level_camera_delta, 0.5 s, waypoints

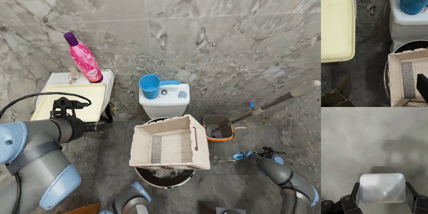R 959 1471 235, 14 94 31, 92 0 -40, 64. L -295 510 209, 5 87 48, 100 -3 -5, 87. Camera 1538, -3 87 49, 100 3 0

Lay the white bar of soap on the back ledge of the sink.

R417315486510498511459
